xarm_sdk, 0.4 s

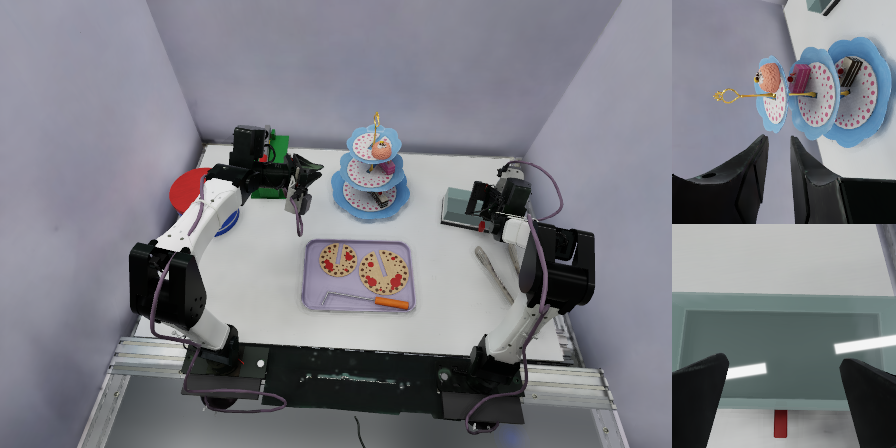R 476 -388 85, 86 -14 -49, -16 -99 0, 92. L 386 106 292, 26 -91 -31, -37 20 -91, 18. Camera -194 35 921, 56 3 -83, 6 -100 1
right.set_servo_cartesian([476.3, -388.0, 84.9, -179.7, -60.5, -9.7])
right.set_gripper_position(844)
left.set_servo_cartesian([386.1, 105.6, 291.8, -108.8, -16.7, -158.5])
left.set_gripper_position(167)

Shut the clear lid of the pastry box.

right.set_servo_cartesian([435.8, -382.2, 118.9, -179.7, -52.9, -9.7])
right.set_gripper_position(850)
left.set_servo_cartesian([386.0, 105.8, 291.6, -108.8, -16.8, -158.5])
